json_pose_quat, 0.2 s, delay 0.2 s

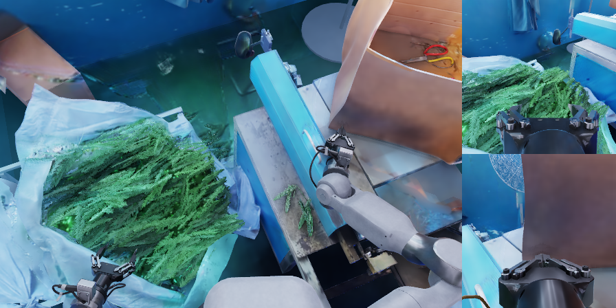R 674 -394 56, 88 -31 -35, -33 -94 0, 0. L 299 336 21, 79 -19 -58, -25 -97 -2, 88. Camera 52 6 1213, 42 -1 -91, -4 -100 0
{"right": {"position": [0.674, -0.394, 0.056], "rotation": [0.095, 0.810, -0.137, 0.562], "gripper": 0.000}, "left": {"position": [0.299, 0.336, 0.021], "rotation": [0.047, 0.881, -0.116, 0.457], "gripper": 0.088}}

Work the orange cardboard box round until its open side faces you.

{"right": {"position": [0.706, -0.386, 0.058], "rotation": [0.106, 0.807, -0.152, 0.561]}}
